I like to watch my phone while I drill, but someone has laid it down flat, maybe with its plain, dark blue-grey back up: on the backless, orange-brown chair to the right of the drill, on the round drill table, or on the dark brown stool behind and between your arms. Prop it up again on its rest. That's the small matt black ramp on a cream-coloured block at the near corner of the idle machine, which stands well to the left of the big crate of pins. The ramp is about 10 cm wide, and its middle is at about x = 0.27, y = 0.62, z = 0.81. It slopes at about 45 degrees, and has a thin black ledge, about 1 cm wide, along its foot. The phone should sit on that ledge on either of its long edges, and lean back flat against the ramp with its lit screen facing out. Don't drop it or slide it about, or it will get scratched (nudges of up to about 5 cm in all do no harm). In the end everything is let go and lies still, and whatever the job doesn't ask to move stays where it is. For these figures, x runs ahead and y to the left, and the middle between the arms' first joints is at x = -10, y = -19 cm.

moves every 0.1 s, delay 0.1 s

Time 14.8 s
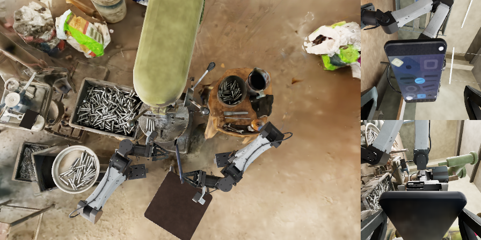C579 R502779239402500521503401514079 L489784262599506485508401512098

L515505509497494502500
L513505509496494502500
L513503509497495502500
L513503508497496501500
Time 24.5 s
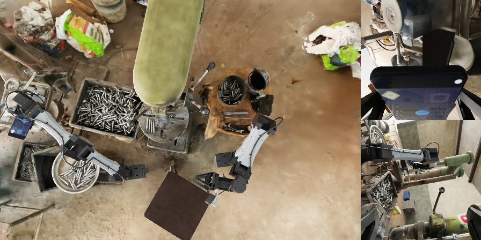C579 R516779237402499520504401514098 L299808318430571504568568475079

L485518524
L490511520
L494517519499500499490
L495518521
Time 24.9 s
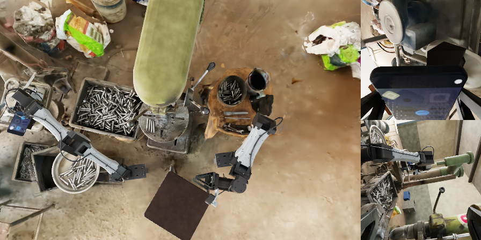C579 R516779237402499520504401514098 L293814323430571504568569475079

L493518522
L495521520
L498521515
L498519513
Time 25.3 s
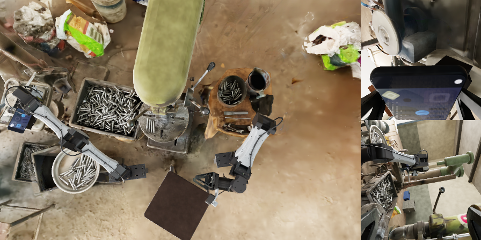C579 R516779237402499520504401514098 L289820328429571503568569475079

L501512510
L503510508
L505510507
L505511506
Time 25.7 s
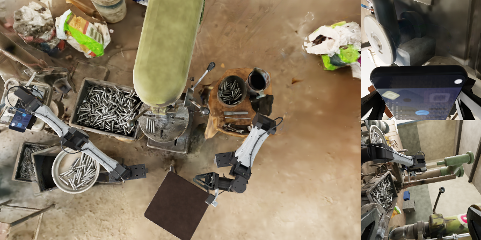C579 R516779237402499520504401514098 L286825329428570504567570475079

L509508502
L511511501
L512513501501501497490
L514515500500501496490
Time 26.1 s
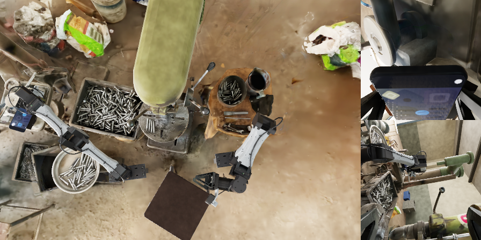C579 R516779237402499520504401514098 L287825329426568503565572476079

L514518499500501495490
L514518499499501494490
L513517499499502494490
L512516500499502494490
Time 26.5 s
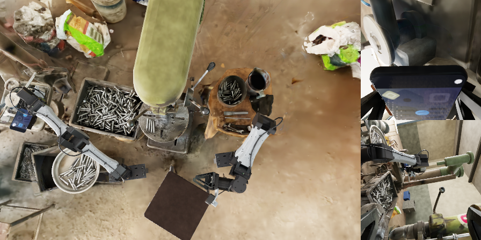C579 R516779237402499520504401514098 L287825329426567503565572476079

L512515501499502494490
L512514502499502495490
L511514502499502495490
L509511501500501496490
